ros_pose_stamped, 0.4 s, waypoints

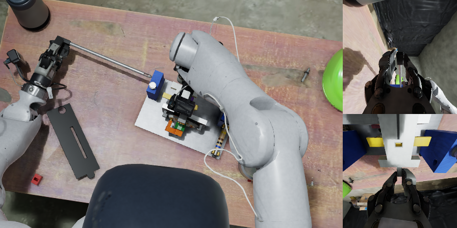R 477 -24 110, 0 0 -100, 24 97 0, 12. L 527 365 107, 97 -25 -2, 1 -2 100, 17. Camera 181 -15 1303, 15 2 -99, 15 -99 0
right_pose: {position: {x: 0.4771, y: -0.0239, z: 0.1101}, orientation: {x: 0.120, y: 0.993, z: -0.001, w: 0.000}}
right_gripper: {position: 0.0120}
left_pose: {position: {x: 0.5267, y: 0.3654, z: 0.1074}, orientation: {x: 0.568, y: 0.432, z: 0.433, w: 0.551}}
left_gripper: {position: 0.0171}

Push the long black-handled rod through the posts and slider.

right_pose: {position: {x: 0.4817, y: -0.0091, z: 0.1111}, orientation: {x: 0.120, y: 0.993, z: -0.002, w: 0.003}}
right_gripper: {position: 0.0000}
left_pose: {position: {x: 0.5247, y: 0.3597, z: 0.1072}, orientation: {x: 0.563, y: 0.436, z: 0.434, w: 0.552}}
left_gripper: {position: 0.0000}
